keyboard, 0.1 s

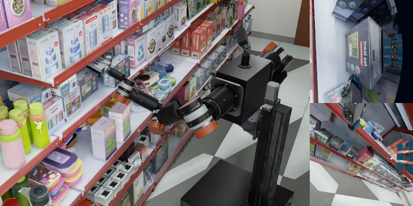R 402 1533 2749, -63 71 32, -49 -5 -87, 141, tips -102 -34 150, -163 -200 127, -135 -219 125, -105 -237 123. L -368 1118 2157, -32 93 21, -95 -31 -7, 99, tips -102 48 144, -131 165 143, -103 183 141, -71 192 139. Base. Head 30 30. Camera 1256, 0 52 85, 100 0 0

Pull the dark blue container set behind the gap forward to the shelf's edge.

L> a1 f1 s1 z3
